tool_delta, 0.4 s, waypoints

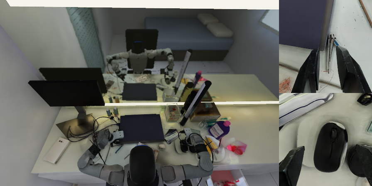R 362 937 317, -4 97 25, 99 1 10, 69. L -137 931 317, 45 89 6, 22 -4 -98, 19. Camera 995, 1 76 65, 100 -2 0

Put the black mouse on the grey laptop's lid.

R497507499498499502499 L488504500501495500499
